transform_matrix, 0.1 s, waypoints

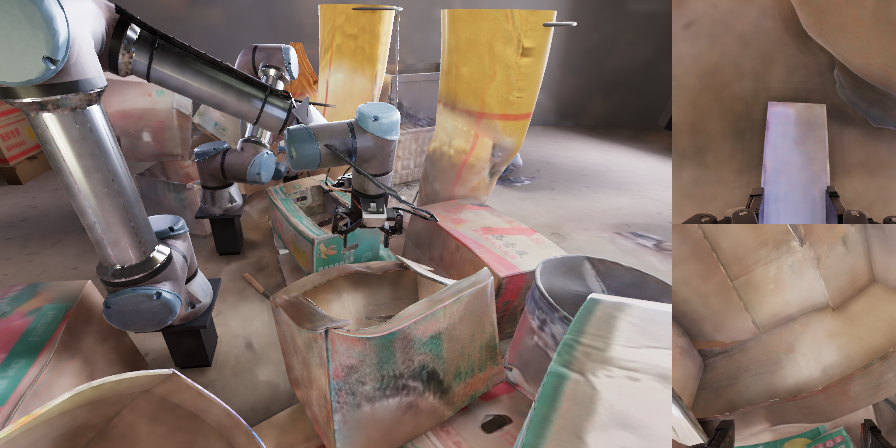R 448 -260 361, 1 20 -98, -100 9 1, 88. L 243 584 33, 2 19 -98, 100 -9 0, 46. Camera 328 -871 803, 7 85 -53, 100 -9 0
right matrix: -0.086 -0.996 0.009 0.448 -0.977 0.086 0.197 -0.260 -0.197 0.008 -0.980 0.361; gripper: 0.088
left matrix: 0.090 0.996 0.016 0.243 0.978 -0.092 0.186 0.584 0.187 -0.002 -0.982 0.033; gripper: 0.046

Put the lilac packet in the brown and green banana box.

right matrix: -0.086 -0.996 0.008 0.448 -0.977 0.086 0.197 -0.260 -0.197 0.009 -0.980 0.361
left matrix: 0.085 0.996 0.014 0.243 0.978 -0.086 0.189 0.580 0.189 -0.002 -0.982 0.037; gripper: 0.034
